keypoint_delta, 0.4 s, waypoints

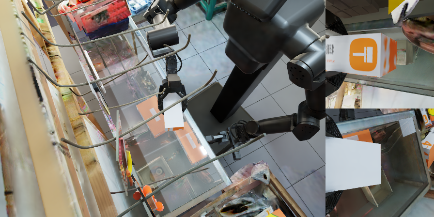R 46 906 366, 5 74 -67, -100 0 -7, 82. L 189 1123 285, -99 4 -16, -4 -100 -2, 61. Camera 956, 0 92 40, 100 0 0

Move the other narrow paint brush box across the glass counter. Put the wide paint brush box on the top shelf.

R567506432519500529564500489 L480519491498481499503528502
